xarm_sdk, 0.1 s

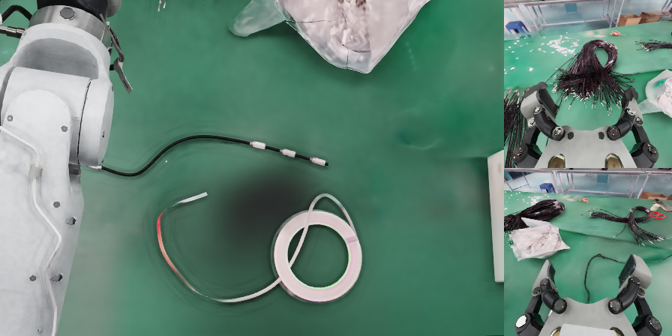R 462 -344 190, 94 26 -23, 27 -96 0, 120. L 561 243 203, 96 -13 -26, -14 -99 -1, 120. Camera 155 189 866, 21 -15 -97, -2 -99 15
right.set_servo_cartesian([462.3, -343.6, 189.5, -179.4, -76.7, 15.2])
right.set_gripper_position(850)
left.set_servo_cartesian([561.0, 242.6, 202.9, -178.7, -74.9, -9.3])
left.set_gripper_position(850)

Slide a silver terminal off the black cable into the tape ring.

right.set_servo_cartesian([460.4, -339.4, 187.3, -180.4, -75.6, 17.0])
right.set_gripper_position(568)
left.set_servo_cartesian([558.4, 242.4, 201.4, -175.9, -74.3, -13.4])
left.set_gripper_position(571)
